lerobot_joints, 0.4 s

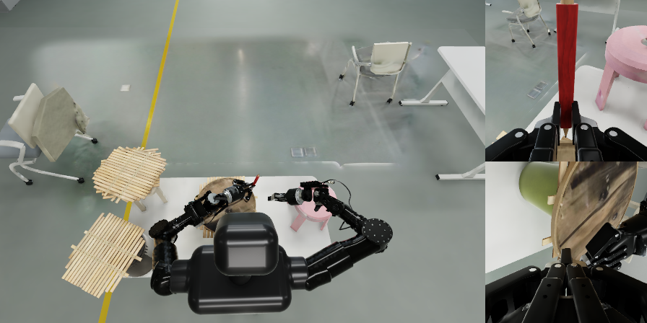R joints 81 -67 -1 102 -34 38 -4, 351 -154 361, 23 71 -67, -13 70 70, 0. L joints -48 9 -37 -88 -48 32 1, 437 -73 326, 52 -76 -38, -84 -54 -7, 13. Camera -95 5 1431, 52 -3 -85, -2 -100 2
{"right_j1.pos": 80.9, "right_j2.pos": -66.9, "right_j3.pos": -1.2, "right_j4.pos": 102.1, "right_j5.pos": -33.8, "right_j6.pos": 38.0, "right_j7.pos": -3.9, "right_grip.pos": 0, "left_j1.pos": -47.8, "left_j2.pos": 9.0, "left_j3.pos": -37.3, "left_j4.pos": -88.0, "left_j5.pos": -47.5, "left_j6.pos": 32.4, "left_j7.pos": 1.2, "left_grip.pos": 15}

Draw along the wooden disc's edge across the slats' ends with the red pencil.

{"right_j1.pos": 80.9, "right_j2.pos": -66.9, "right_j3.pos": -1.2, "right_j4.pos": 102.1, "right_j5.pos": -33.8, "right_j6.pos": 38.0, "right_j7.pos": -3.9, "right_grip.pos": 0, "left_j1.pos": -49.1, "left_j2.pos": 9.7, "left_j3.pos": -36.1, "left_j4.pos": -87.5, "left_j5.pos": -49.1, "left_j6.pos": 31.4, "left_j7.pos": 0.1, "left_grip.pos": 0}
